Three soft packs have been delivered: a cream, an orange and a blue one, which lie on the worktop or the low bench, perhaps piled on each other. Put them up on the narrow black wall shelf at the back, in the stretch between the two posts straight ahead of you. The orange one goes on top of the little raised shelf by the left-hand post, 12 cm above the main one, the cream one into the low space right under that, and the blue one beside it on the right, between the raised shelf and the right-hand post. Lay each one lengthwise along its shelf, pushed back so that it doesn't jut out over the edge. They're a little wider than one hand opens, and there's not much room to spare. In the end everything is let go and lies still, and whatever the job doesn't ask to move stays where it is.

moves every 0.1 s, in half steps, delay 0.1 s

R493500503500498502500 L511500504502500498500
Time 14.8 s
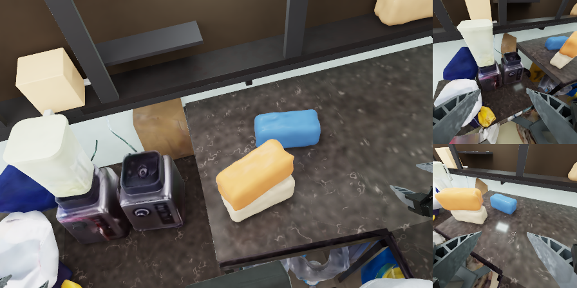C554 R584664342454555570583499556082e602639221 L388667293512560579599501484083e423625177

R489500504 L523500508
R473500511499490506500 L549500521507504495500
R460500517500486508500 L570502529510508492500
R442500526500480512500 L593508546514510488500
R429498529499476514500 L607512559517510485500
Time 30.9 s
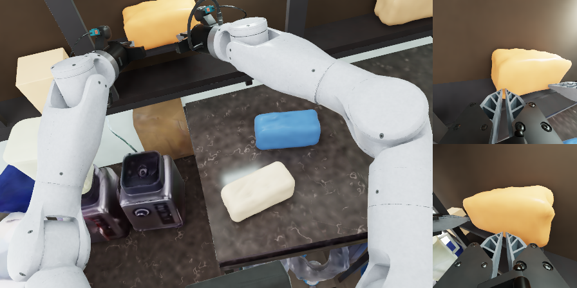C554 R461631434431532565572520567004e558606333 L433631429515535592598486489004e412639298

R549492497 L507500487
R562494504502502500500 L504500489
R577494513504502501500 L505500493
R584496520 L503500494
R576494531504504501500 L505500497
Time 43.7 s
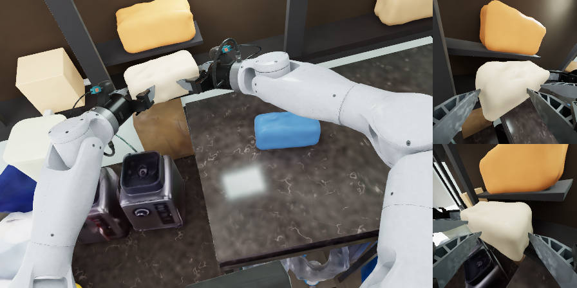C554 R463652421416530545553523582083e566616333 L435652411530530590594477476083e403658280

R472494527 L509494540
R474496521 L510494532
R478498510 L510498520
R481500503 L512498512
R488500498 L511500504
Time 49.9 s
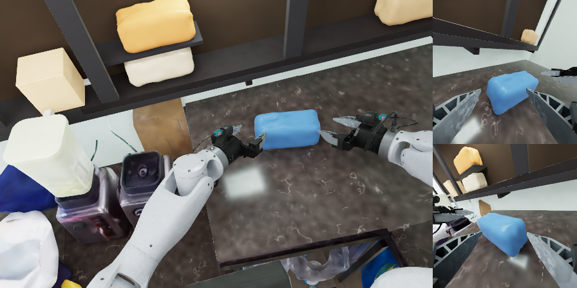C554 R557690399427526563568526568082e612627296 L509689398560529575580477445081e429677283

R500504498 L504508499
L498506500
L500504500
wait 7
R498506502 L502506502
R497510504 L501510504
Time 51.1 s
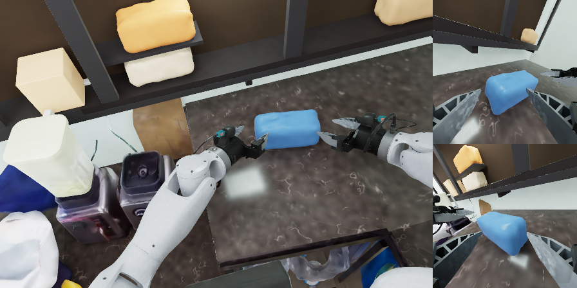C554 R557690399427527563568526568082e611627297 L510691398560529575580476445081e430677283

R493520507 L505518507
R490528510 L508524512
R486540512 L513532515
R483546513 L515536519
R480546510 L517536516
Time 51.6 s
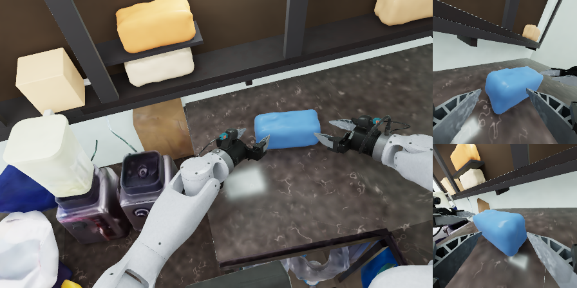C554 R556697402427526564569526568082e609629302 L512698400560529575580476445081e433677285

R476542508498500500500 L518532514500502500500
R477530506 L521522510
R477522504 L519514508
R477512502 L522506504
R476508499 L524500504
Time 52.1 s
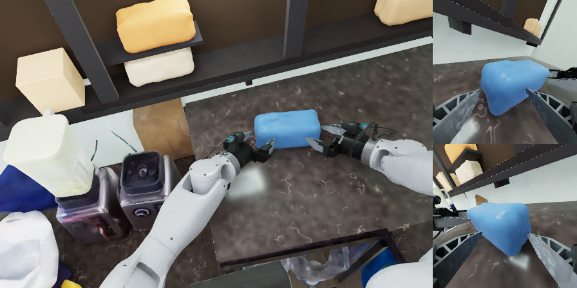C554 R551703403428527564569526567082e605632307 L516704402560530574580476445081e438677287

R476502498 L522496504
R478500498 L520494502
R474494497 L518486499
R470488496 L516480499
R465470500 L508464501
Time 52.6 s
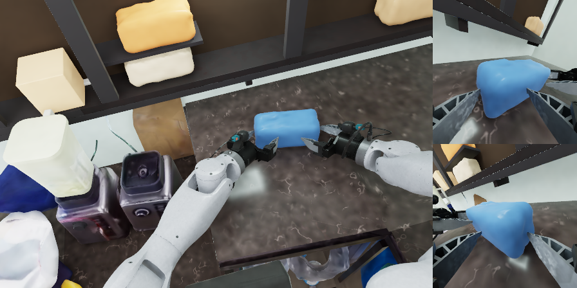C554 R548703404429528565571526566083e605631307 L518705404558531575581477446083e440676288

R460454505 L501446504
R453430511 L490422510
R446418516504496503500 L483408513e489492506
R441402519504498501500 L479394516505502497500e490490508
R441396519 L479390516505500495500
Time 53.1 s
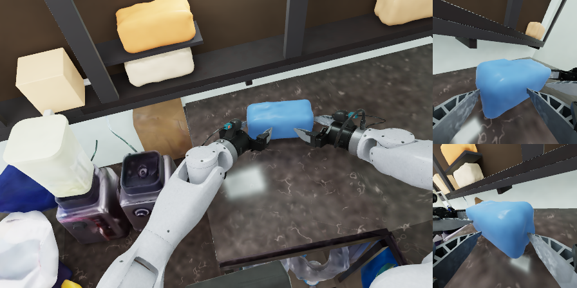C554 R541691407430531565572526565083e607628305 L511692407558533575582477447083e437673290

R439388519506498503500 L477384516505502495500
R439388519506498503500 L477384516505502497500
R437388519 L475384516505502497500
R437388519504498501500 L475384514505502497500
R440392517 L477390514505502497500
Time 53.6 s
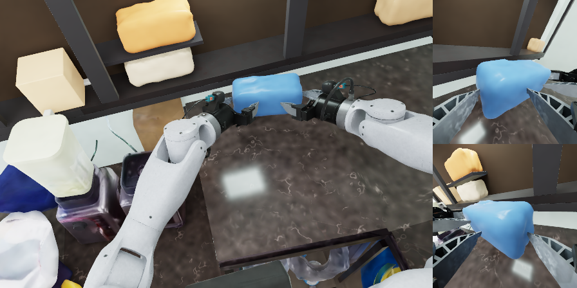C554 R532669413433531567574525563083e607623304 L501669412556532576583477449083e433668294

R440396515506498501500 L477394514505502497500
R447414510506498503500 L484410509
R450426505504496503500 L488424508
R461448501502494502500 L498448502
R466460498504494501500 L504460499
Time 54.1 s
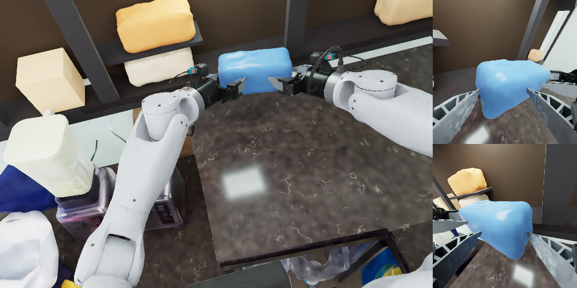C554 R524652417434531568575524562083e606619306 L494652415555531577583478449083e431661298

R474476495 L511476496
R477482494 L513482494
R479488494 L516486493
R479488492 L516486493
R479488492 L516486493
R481488492 L516486493
R481488492 L516486493
R479488492 L516486493
R479488492 L516486493
R481488492 L516486493
R479488492 L516486493
R479488492 L516486493
R481488492 L516486493
R478488498502494502500 L514486499
R477488506502494502500 L511488504503502496500
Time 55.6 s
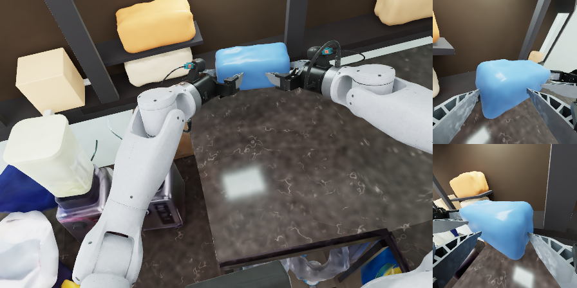C554 R523650418434531568575523562083e604619308 L494651416555531577583477449083e431659300

R472490519502494502500 L509488518
R470494531502494502500 L509492530
R466494542502494502500 L505490540500502498500
R464494548502494502500 L504490545
R464494548502494502500 L504488545
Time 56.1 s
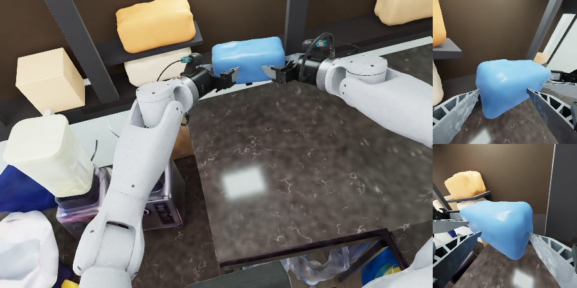C554 R521651427433530567574523563083e599618315 L491651425554531578584477451083e433653303

R465494544502494502500 L504488543
R469494537 L507488536
R470496531 L510488532
R474498521 L512492523
R475500514 L513494515
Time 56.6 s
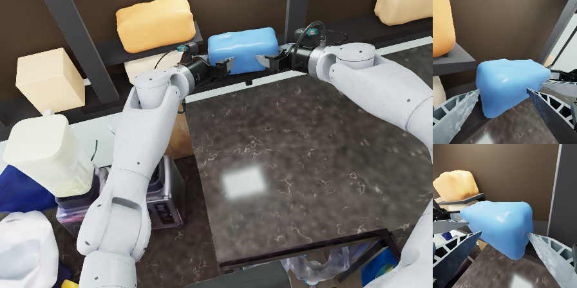C554 R518652437432530567573523564083e590619322 L488653435554531578584476451083e438645308

R481502503 L513494505
R484502497 L514496499
R491500496 L509494498
R496500497 L503494496502504498500
R503500496500500502500 L495494495
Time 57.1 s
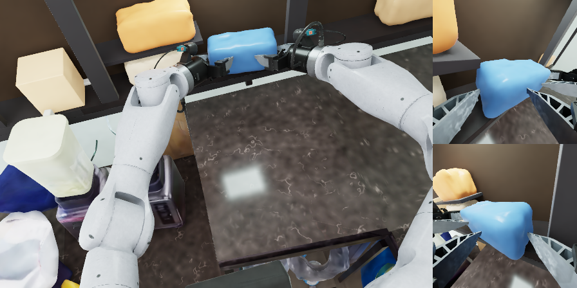C554 R518653438431530566572523565083e589620323 L488654436555531578584476450083e438643309

R511500496 L487494493502504498500
R517502487500500500489 L482496486502504498489
R522504482500500500489 L479498482502502500489
R525504474500502500479 L479504472500500500479e473542479
R526504470500502500484 L478502463500500498484e471550472
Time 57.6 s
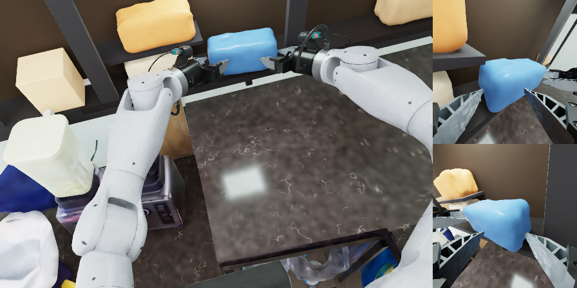C554 R522654435431530566573523565067e593620320 L485654432557530577582478448067e434647307

R522504470500502500476 L484504464500498498475
R518506471502504500483 L486506469500494500483
R506510481502506498477 L502508480502490502476
R496514487500508498484 L510512490501486504484
R484516497499510496479 L525514499499480508479
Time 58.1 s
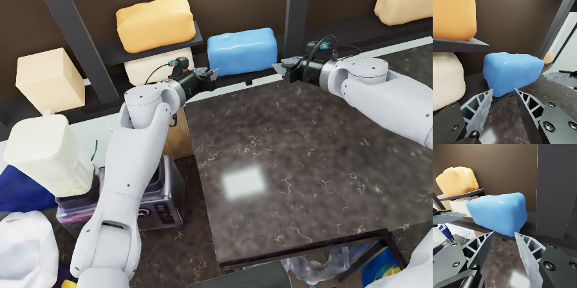C554 R525656429434530569575522562033e598620316 L482657426551531580586479454033e432656302

R477520504499512496486 L535514507500478510486
R471518511501510494485 L539510509501480506485
R471518513501508494491 L532510512499482504491
R477512522499506496495 L523504519500488502494
R480510529499504496500 L514500525502492498500
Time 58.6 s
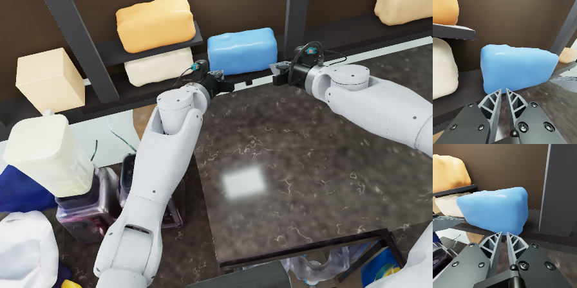C554 R521660432443532575582518555007e596620318 L488661429533535588594485470007e441660302

R487504538501502494500 L501498529502494498500
R488502542 L498498530501498496500
R488500544501498496500 L496494532
R488500542 L494494531501498496500
R487500538501500496500 L496494530
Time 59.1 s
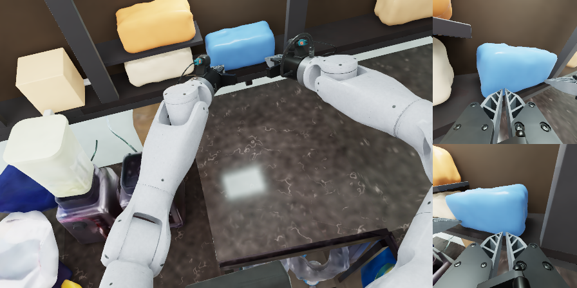C554 R518660443444535576583515554005e587621325 L489661437531533589595482474004e446655306

R489500535 L497494526501500496500
R489500524 L496494522
R492500519 L497494518
R494502511 L498494512
R495502507 L499494508
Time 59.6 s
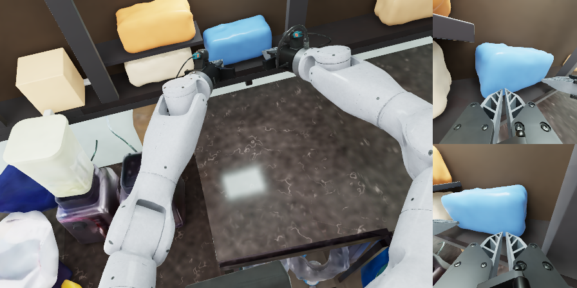C554 R517660448445535576583513554004e581621328 L488661441531533589595480474003e448649308

R495500503 L499494504
L500494502
L500494502
L500494502
L500494502
